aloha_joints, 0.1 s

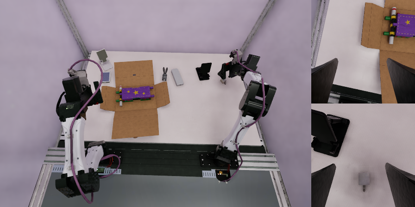R joints -20 123 90 -8 -39 -28, 546 -402 93, 77 40 -50, 46 -89 0, 86. L joints 13 48 58 -50 1 -1, 235 357 230, 76 17 -63, 22 -98 1, 86. Camera -187 29 930, 49 1 -87, 3 -100 0
[0.226, 0.836, 1.014, -0.864, 0.021, -0.009, 0.99, -0.346, 2.141, 1.579, -0.146, -0.682, -0.496, 0.99]

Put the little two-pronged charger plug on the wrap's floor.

[0.226, 0.836, 1.014, -0.864, 0.021, -0.009, 1.00, -0.356, 2.135, 1.560, -0.147, -0.615, -0.462, 1.00]
